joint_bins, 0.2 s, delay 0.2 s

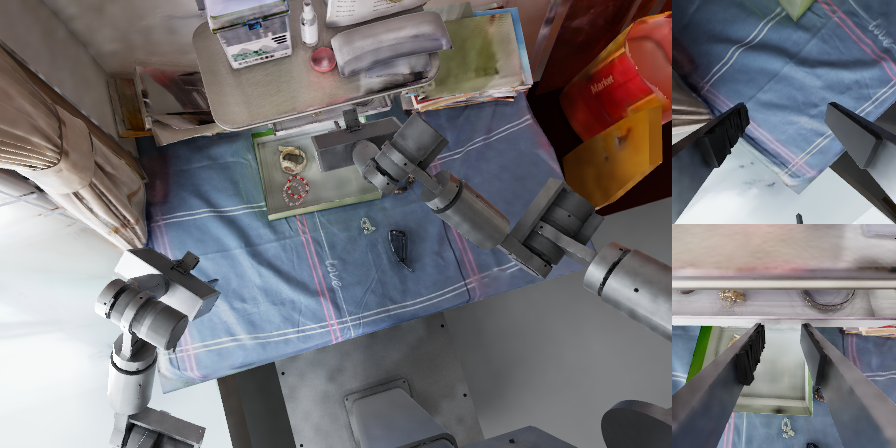R joints 143 -96 -117 -63 -14 88 39, 610 -72 223, 64 -2 -77, -3 -100 0, 32. L joints 65 88 -67 -110 -10 122 5, 403 303 172, 17 -20 -97, -74 -67 0, 70. Camera 225 65 1198, 19 -6 -98, -27 -96 0

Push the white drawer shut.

129 128 128 130 128 127 128 84 128 128 128 128 128 128 128 185
